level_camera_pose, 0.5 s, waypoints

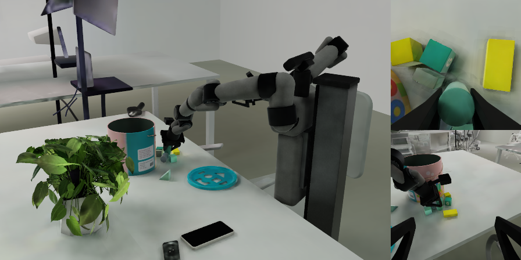R 173 591 2040, -99 15 -4, -4 1 100, 88. L -125 803 1957, -29 85 44, 93 15 32, 29. Camera 845, 0 34 94, 100 0 0
R543648760401515496496501600088 L469701739471585544593515532029

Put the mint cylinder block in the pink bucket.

R543648760401515496496501600089 L469683737472586543593514533018
